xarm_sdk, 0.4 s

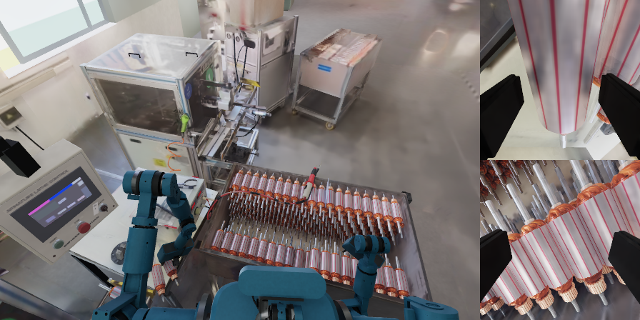R 385 -415 72, 27 1 -96, -65 -74 -19, 72. L 346 442 42, -9 47 -88, -51 74 44, 57. Camera -116 59 1202, 70 5 -71, 5 -100 -2
right.set_servo_cartesian([385.0, -414.8, 72.2, -169.0, -11.4, -43.4])
right.set_gripper_position(850)
left.set_servo_cartesian([345.8, 441.8, 42.2, 153.4, 10.1, -150.2])
left.set_gripper_position(679)

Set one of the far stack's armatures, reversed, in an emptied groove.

right.set_servo_cartesian([385.1, -415.0, 72.1, -169.0, -11.4, -43.4])
left.set_servo_cartesian([353.1, 430.0, 87.8, 154.0, 10.8, -148.1])
left.set_gripper_position(586)
